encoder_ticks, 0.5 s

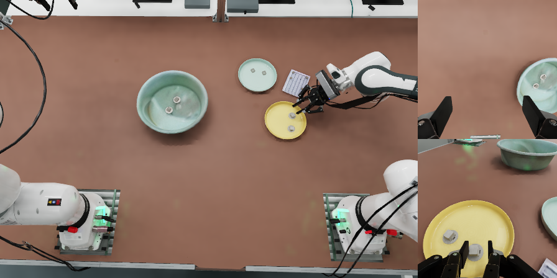R joints -71 71 67 -130 -28 134 -96, 437 -337 49, -27 73 -63, 94 35 0, 34. L joints 2 8 0 -88 -3 97 0, 612 523 417, 3 -5 -100, 1 -100 5, 89. Camera -55 37 1038, 33 1 -94, 1 -100 -1
1241,2860,2810,566,1732,3576,959,34,2067,2138,2051,1043,2015,3154,2052,89

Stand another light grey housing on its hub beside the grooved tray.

1256,2859,2802,561,1714,3569,957,34,2067,2138,2051,1043,2015,3154,2052,89
